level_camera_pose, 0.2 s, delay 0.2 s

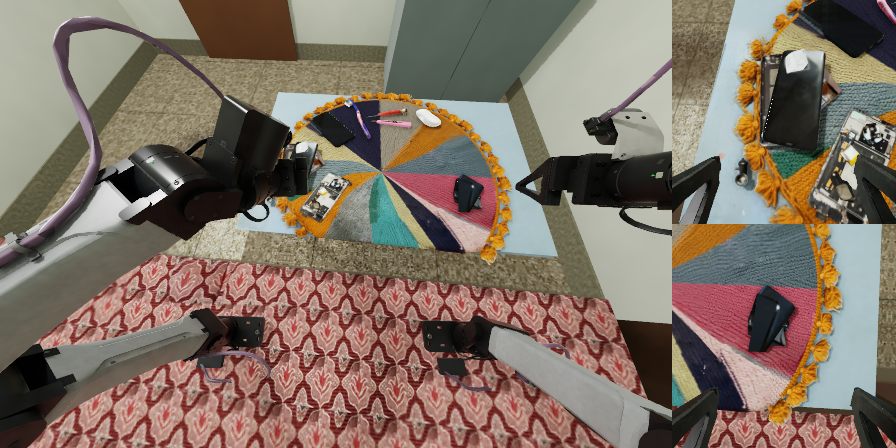R 368 288 179, 1 89 46, 100 1 -4, 89. L -129 339 256, 2 72 69, 100 1 -3, 89. Camera 459, -2 93 36, 100 2 0
R592572295501589546600501496089 L468585314502572569600501497089

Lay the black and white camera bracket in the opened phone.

done
